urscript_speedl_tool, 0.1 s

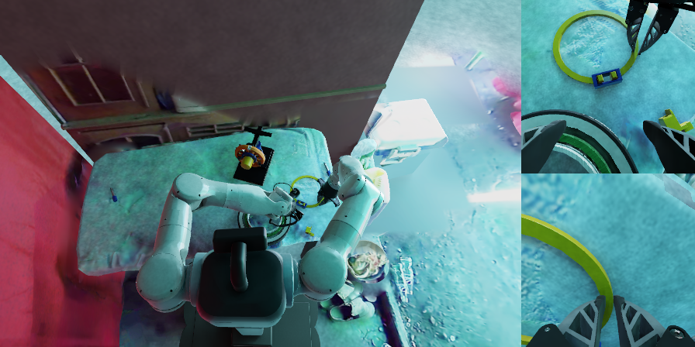R 270 1305 600, -30 94 -16, 47 0 -88, 11. L 133 1223 536, 32 90 31, 72 -2 -70, 78. Camera 1320, 0 86 50, 100 0 0

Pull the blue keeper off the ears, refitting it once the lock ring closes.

speedl(in_tool([0.000, 0.000, 0.000, 0.00, 0.00, 0.00]), a=5) # right
rq_move(255) # right
speedl(in_tool([0.034, 0.024, 0.028, 0.10, 0.01, -0.22]), a=5) # left
rq_move(12) # left
